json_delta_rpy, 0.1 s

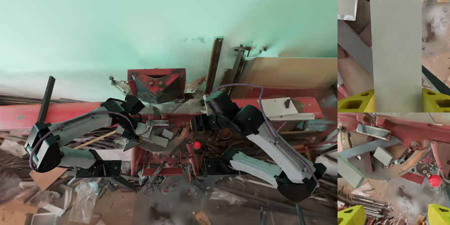R 130 -165 229, 32 44 -84, 29 -89 -35, 55. L 133 100 99, -9 -31 -95, -95 30 -1, 35. Camera -183 -44 919, 47 1 -88, -2 -100 -2

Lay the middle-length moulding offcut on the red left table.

{"right": {"position": {"x": 0.5, "y": 6.8, "z": -3.5}, "rotation": {"roll": -1.1, "pitch": 0.1, "yaw": 1.7}, "grip": 0.59}, "left": {"position": {"x": 1.0, "y": 12.7, "z": 1.4}, "rotation": {"roll": -0.1, "pitch": 0.0, "yaw": 1.8}, "grip": 0.00}}
